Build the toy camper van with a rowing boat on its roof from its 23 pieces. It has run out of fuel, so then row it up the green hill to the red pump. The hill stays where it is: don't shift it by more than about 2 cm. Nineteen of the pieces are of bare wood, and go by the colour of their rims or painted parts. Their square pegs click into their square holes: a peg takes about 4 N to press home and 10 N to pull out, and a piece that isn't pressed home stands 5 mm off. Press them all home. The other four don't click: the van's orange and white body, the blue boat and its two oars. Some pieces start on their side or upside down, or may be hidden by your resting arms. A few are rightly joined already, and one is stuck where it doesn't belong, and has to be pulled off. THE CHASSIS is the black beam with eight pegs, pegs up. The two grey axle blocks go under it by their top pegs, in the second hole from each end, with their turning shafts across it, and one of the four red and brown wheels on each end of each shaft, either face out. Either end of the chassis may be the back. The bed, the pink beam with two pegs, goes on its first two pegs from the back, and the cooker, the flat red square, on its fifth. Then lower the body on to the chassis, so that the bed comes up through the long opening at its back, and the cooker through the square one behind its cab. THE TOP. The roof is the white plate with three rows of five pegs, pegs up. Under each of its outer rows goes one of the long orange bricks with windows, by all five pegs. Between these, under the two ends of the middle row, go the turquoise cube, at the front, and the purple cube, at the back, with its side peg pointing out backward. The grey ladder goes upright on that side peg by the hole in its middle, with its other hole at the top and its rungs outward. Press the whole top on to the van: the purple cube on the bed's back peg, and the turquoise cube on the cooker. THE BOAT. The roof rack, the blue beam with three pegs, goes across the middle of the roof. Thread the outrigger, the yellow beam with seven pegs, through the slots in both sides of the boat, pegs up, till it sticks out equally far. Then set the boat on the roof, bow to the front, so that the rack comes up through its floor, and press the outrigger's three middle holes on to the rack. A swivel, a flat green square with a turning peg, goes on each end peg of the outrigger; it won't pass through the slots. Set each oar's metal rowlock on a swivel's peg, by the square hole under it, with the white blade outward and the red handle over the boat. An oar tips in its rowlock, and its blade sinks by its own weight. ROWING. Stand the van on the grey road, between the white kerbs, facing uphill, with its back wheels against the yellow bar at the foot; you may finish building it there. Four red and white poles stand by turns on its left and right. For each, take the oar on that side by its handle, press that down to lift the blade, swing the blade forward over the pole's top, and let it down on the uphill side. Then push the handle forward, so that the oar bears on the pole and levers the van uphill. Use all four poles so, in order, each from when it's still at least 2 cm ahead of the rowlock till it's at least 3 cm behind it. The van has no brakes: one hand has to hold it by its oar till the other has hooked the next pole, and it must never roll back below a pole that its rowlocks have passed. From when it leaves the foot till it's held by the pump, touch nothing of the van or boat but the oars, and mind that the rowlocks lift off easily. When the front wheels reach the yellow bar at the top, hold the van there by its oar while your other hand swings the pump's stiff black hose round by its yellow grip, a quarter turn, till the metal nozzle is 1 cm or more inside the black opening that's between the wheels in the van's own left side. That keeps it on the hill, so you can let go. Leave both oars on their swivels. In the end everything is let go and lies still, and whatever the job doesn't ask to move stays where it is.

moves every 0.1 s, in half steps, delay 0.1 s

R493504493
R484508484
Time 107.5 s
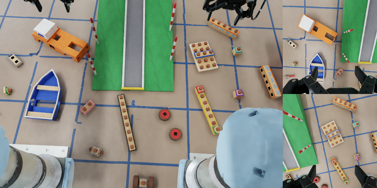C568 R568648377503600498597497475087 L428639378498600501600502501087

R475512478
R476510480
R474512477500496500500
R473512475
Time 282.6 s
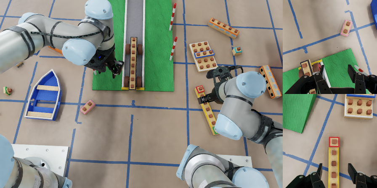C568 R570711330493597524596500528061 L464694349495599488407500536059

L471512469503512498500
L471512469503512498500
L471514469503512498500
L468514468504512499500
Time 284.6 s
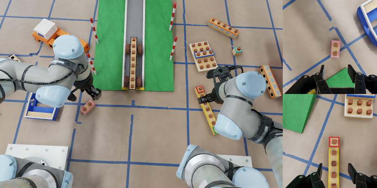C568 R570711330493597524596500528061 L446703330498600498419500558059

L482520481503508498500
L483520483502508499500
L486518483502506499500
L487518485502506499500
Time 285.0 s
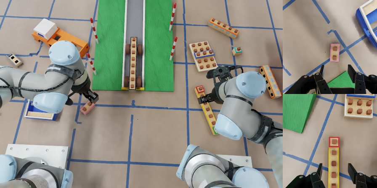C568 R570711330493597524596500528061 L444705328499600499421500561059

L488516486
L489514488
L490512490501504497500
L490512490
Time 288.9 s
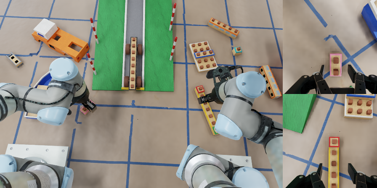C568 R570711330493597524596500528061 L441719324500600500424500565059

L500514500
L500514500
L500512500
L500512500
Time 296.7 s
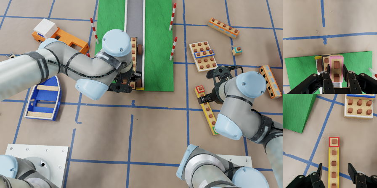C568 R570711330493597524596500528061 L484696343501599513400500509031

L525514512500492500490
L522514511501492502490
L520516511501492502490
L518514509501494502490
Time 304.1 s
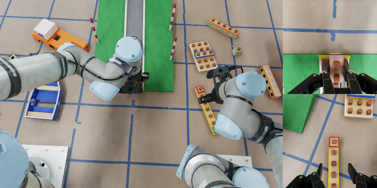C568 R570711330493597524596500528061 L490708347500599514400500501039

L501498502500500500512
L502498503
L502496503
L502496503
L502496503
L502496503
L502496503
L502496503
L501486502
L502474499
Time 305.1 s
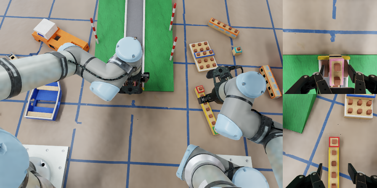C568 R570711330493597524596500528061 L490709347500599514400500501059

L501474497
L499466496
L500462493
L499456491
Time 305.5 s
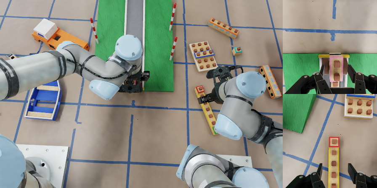C568 R570711330493597524596500528061 L490706347500599514400500501059

L499460491
L499458491
L502458492
L500468493
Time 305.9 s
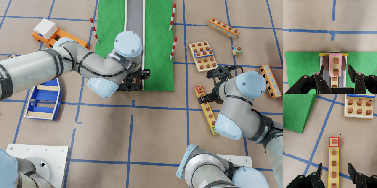C568 R570711330493597524596500528061 L490701346500599514400500501059

L501476494
L499486496
L501492497
L501496497
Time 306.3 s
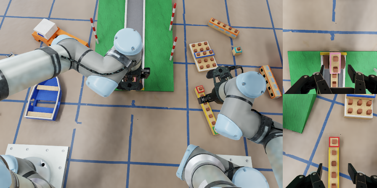C568 R570711330493597524596500528061 L490698346500599514400500501059

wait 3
L500508500
L498514501
L498520504502500499500
L498526504
L498524504
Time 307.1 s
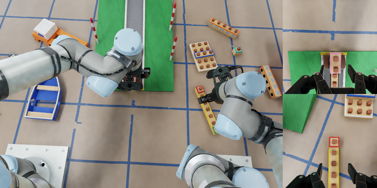C568 R570711330493597524596500528061 L490698346500599514400500501059

L496524505
L498524504
L498524504
L498522504
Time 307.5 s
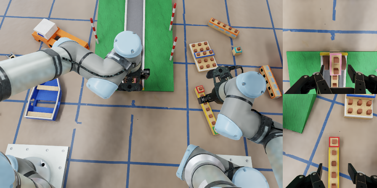C568 R570711330493597524596500528061 L490701346501599515400501501059

L498522504
L497520502
L498518501
L498516501
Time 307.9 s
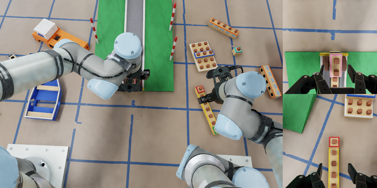C568 R570711330493597524596500528061 L490703347501599515400501501059

L498516501
L498514501
L498514501
L498514501
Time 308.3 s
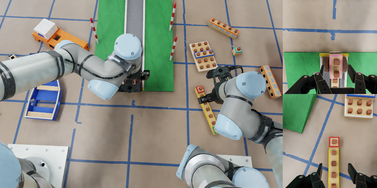C568 R570711330493597524596500528061 L490704347501599515400501501059

L498514501
L498514501
L498514501
L498512501
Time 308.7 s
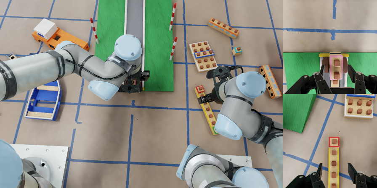C568 R570711330493597524596500528061 L490705347501599515400501501059

L498512501
L498512501
L498514501
L498512501500500500460
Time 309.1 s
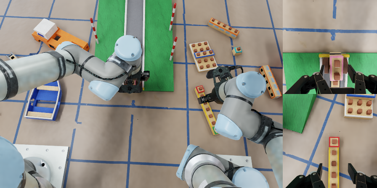C568 R570711330493597524596500528061 L490706347501599515400501501059

L498510501500500500460
L498508501500500500460
L497506499
L497504499500500500460
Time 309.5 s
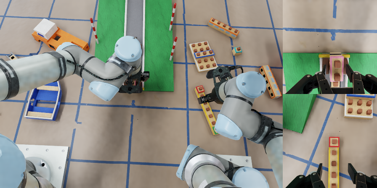C568 R570711330493597524596500528061 L490707347501599515400501501043

L497504499500500500465
L497504499500500500469
L497504499500500500469
L497502499498500501469
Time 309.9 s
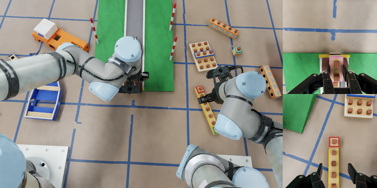C568 R570711330493597524596500528061 L490707347501599516400501501031

hold
hold
hold
hold
hold
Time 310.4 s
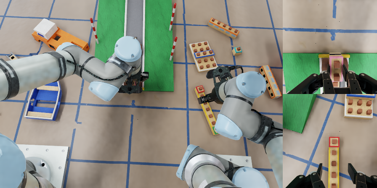C568 R570711330493597524596500528061 L490707347501599515400501501031

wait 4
L500504500
L502506499498502501490
L502508499
L500508500
L501510497
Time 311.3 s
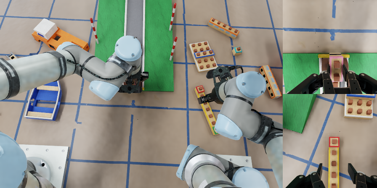C568 R570711330493597524596500528061 L490707347500599515400500501031

L499508498
L499510498
L499510498
L501510497
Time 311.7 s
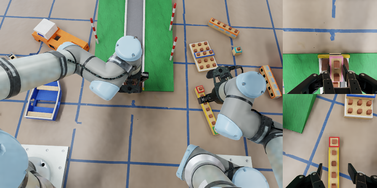C568 R570711330493597524596500528061 L490708348500599514400500502031

L499508496
L499506496
L499504496
L499504496
L499504496
L498504497
L498504497
L499504498
L499504498
L499504498
L499504498
L499504498
L499504498
L499504498
L499504498
L498502497500500500524
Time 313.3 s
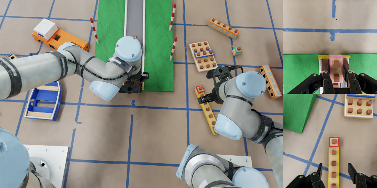C568 R570711330493597524596500528061 L490709348500599514400500502031

L498502497500500500524
L498502497500500500524
L498502497500500500524
L498502497500500500524
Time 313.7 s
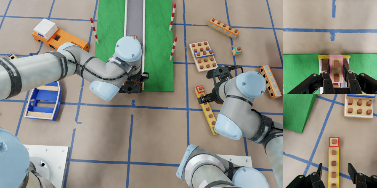C568 R570711330493597524596500528061 L490709347500599514400500502039

L502500499500500500509
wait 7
L502488499
L501476497
L501474497
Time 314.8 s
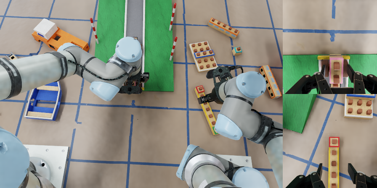C568 R570711330493597524596500528061 L490709347500599514400500502055

L499464496
L499460496
L499454496
L499458496
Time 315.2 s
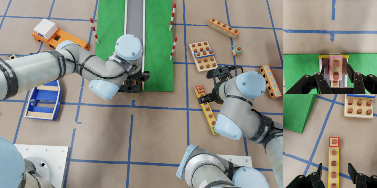C568 R570711330493597524596500528061 L490705347500599514400500502055

L499456496
L499456496
L499466496
L499476496
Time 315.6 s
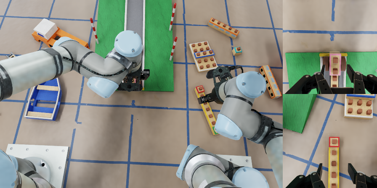C568 R570711330493597524596500528061 L490700346500599514400500502055

L499484498
L499492498
L500494500
L500496500
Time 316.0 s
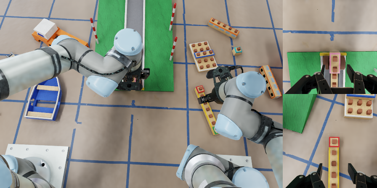C568 R570711330493597524596500528061 L490698346500599514400500502055

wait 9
R499510503
R498520504
R497524507
R496530505
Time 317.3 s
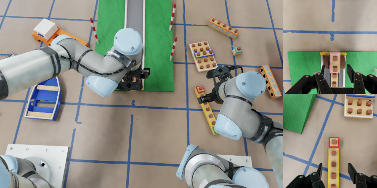C568 R570712331493597525596500528061 L490698346500599514400500502055

R497530507
R497530507
R497530507
R496528505
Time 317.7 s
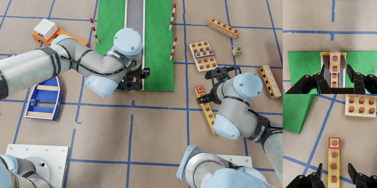C568 R570715332493597525596500528061 L490698346500599514400500502055

R498524504
R498522504
R498520504
R497518502
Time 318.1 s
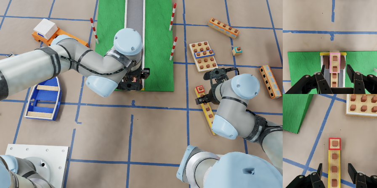C568 R570718333493597525596500528061 L490698346500599514400500502055

R498518501
R498516501
R498516501
R498514501
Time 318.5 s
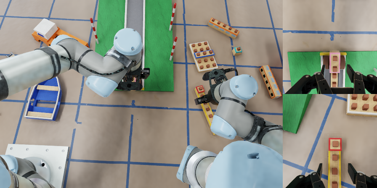C568 R569720333493597525596500528061 L490698346500599514400500502055

R498512501
R498510501
R498510501
R498508501
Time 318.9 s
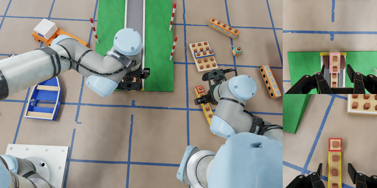C568 R569721333493597525596500528061 L490698346500599514400500502055

R498508501
R498508501
R500510500
R500510500
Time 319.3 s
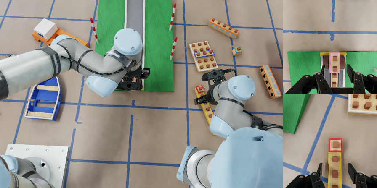C568 R569722334493597525596500528061 L490698346500599514400500502055

R500510500
R498510501
R498510501
R498508501
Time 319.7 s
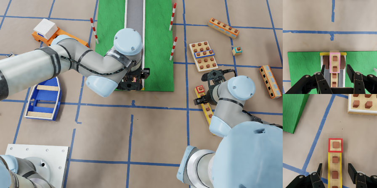C568 R569723334493597525596500528061 L490698346500599514400500502055

R500506500500500500460
R499504498500500500460
R499502498500500500460
hold
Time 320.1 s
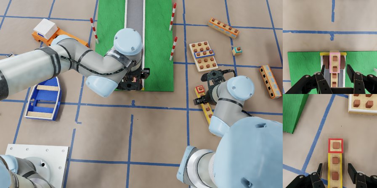C568 R569724334493597525596500528054 L490698346500599514400500502055

R499502498498500501460
R499502498498500501467
R499502498498500501468
R500502500500500500468
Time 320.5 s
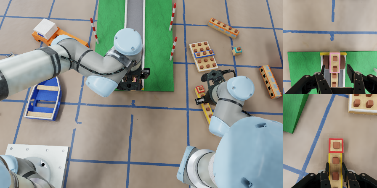C568 R569724334493597525596500528031 L490698346500599514400500502055

R500500500500500500468
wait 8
R499490498 L497488502
R499478498 L493478505
R497466499 L492466506500498500500
R498468501 L492468506
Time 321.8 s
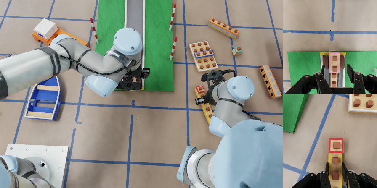C568 R569723334493597524596500528031 L489697346500599514400500502055

R495464506503500501490 L489466508497496499500
R489462508506498498490 L485464510497494499500
R485460510509496496490 L482462513497494499500
R481456511512496496490 L480460514497492499500
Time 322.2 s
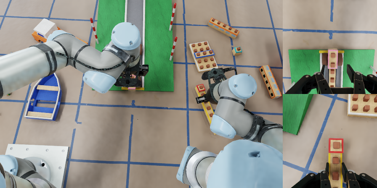C568 R568719334493597525596500528031 L488693347500599513400500500055

R479456512512496496490 L479458515497492499500
R478454513512496496490 L477458516497492499500
R481462511510496498490 L480464514497494499500
R479464512512496496490 L480466516497494499500
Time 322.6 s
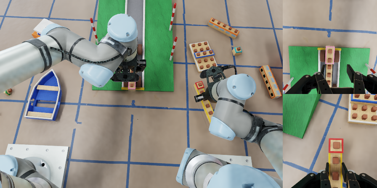C568 R566714335494595530595497530031 L486689348499599512400500497055

R476466512512494496490 L480466516497494499500
R473466514514494495490 L477466519497494499500
R471464515515494494490 L475464520496492501500
R469464514515494494490 L473464521496492501500
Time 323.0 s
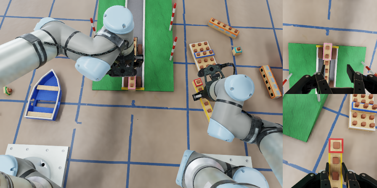C568 R563710336495594534595494531031 L483685350499599511400500495055

R469464514515494494490 L473462521494492499500
R469466514515494494490 L473462521494492499500
R470468513514494495490 L473464521496492498500
R470468513515494497490 L473464521497492499500
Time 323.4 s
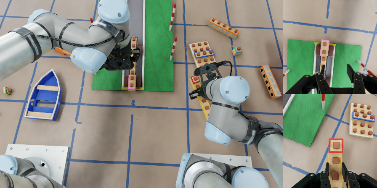C568 R560706338496592540594490533031 L480681353499600508400500491055

R470470513515494497490 L472466522497492499500
R469470514517494496490 L472466522497492499500
R468470513517494496490 L470466523496492498500
R466470514517494496490 L470466523494492499500
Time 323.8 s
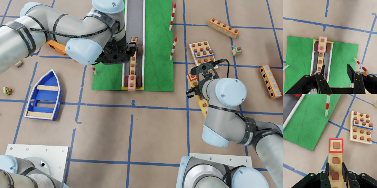C568 R556702340496589545593486535031 L477677355499600507401500488055

R466472514517494496490 L470466523494492499500
R466472514517494496490 L470466523494492499500
R470474513515494497490 L472468522497492499500
R468474513515494497490 L472472522497492499500
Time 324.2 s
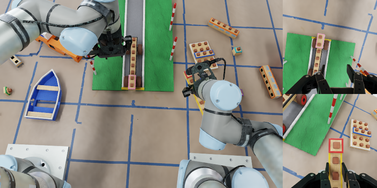C568 R552699342497586552592482536031 L473673358499600505401500485055

R466474514515494497490 L472474522497494499500
R464474515517494496490 L472476522497494499500
R463472516517492496490 L470476523497494499500
R463472516519492496490 L470476523497494499500
